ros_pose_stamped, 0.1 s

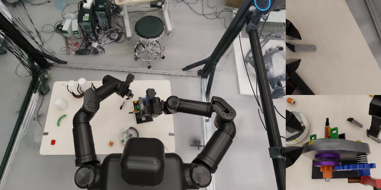R 357 0 172, 4 36 -93, 12 -93 -36, 28. L 560 111 38, 19 -12 -97, -49 -87 2, 35. Camera 48 -5 1288, 38 0 -93, 0 -100 -1
right_pose: {position: {x: 0.3566, y: 0.0001, z: 0.1716}, orientation: {x: -0.981, y: -0.057, z: -0.029, w: 0.183}}
right_gripper: {position: 0.0280}
left_pose: {position: {x: 0.5597, y: 0.1113, z: 0.0380}, orientation: {x: 0.962, y: -0.250, z: 0.109, w: 0.036}}
left_gripper: {position: 0.0352}

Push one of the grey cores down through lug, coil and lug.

right_gripper: {position: 0.0281}
left_pose: {position: {x: 0.5596, y: 0.1134, z: 0.0368}, orientation: {x: 0.962, y: -0.248, z: 0.108, w: 0.035}}
left_gripper: {position: 0.0355}
